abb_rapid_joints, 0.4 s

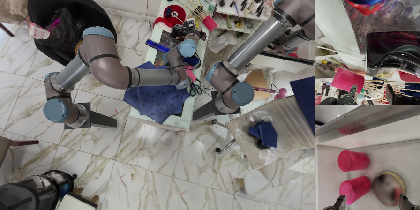R joints 38 -43 106 -175 -122 -37, 402 -1001 -64, -22 -57 -79, 27 75 -61, 87. L joints 10 -37 73 -166 -49 -37, 454 -322 118, 73 -37 -57, 45 89 0, 53. Camera -165 -27 1014, 18 -1 -98, -9 -100 -1
T_ROB_R: MoveAbsJ [37.9,-42.9,106.4,-175.0,-121.5,-37.3], vmax, fine, tool0;
T_ROB_R: g_MoveTo 87.5;
T_ROB_L: MoveAbsJ [10.2,-37.4,73.1,-165.8,-49.3,-36.8], vmax, fine, tool0;
T_ROB_L: g_MoveTo 52.9;

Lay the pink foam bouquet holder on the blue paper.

T_ROB_R: MoveAbsJ [38.2,-43.1,106.4,-174.9,-121.6,-37.2], vmax, fine, tool0;
T_ROB_R: g_MoveTo 87.1;
T_ROB_L: g_MoveTo 52.6;
